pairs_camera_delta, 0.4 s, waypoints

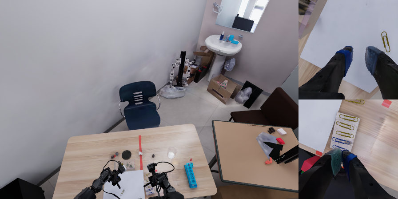R 19 540 1018, -25 47 84, 87 -27 41, 0. L -222 572 1088, 20 56 80, 61 57 -55, 16. Camera 1281, -3 -67 -74

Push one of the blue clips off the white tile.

R: position x=-9 y=+8 z=+3 rotation rx=-7.3 ry=+1.0 rz=+6.3 | L: position x=+0 y=+0 z=+0 grip=+1
